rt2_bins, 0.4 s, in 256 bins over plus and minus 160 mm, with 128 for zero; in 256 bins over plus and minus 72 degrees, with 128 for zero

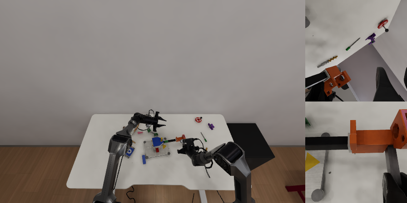R 364 -131 85, 68 14 -72, 18 -98 -1, 10. L 514 8 150, 15 -86 -48, 82 -16 55, 26. Camera -49 76 1019, 67 2 -75, 1 -100 -2

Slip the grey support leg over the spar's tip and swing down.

0 129 129 122 130 117 128 233 128 128 128 128 128 128 188
